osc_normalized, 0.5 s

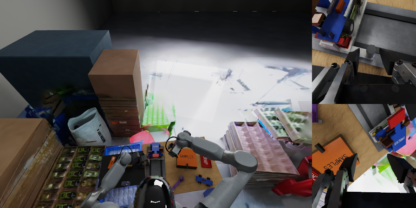R 480 -132 326, 20 18 -96, 53 81 26, 59. L 470 77 105, 19 -61 -77, -96 -30 0, 41. Camera -68 -8 1436, 71 1 -71, 1 -100 0

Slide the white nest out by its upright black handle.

[0.340, 0.424, -0.265, -0.319, -0.066, 0.661, -0.18, 0.000, 0.000, 0.000, 0.000, 0.000, 0.000, 0.19]
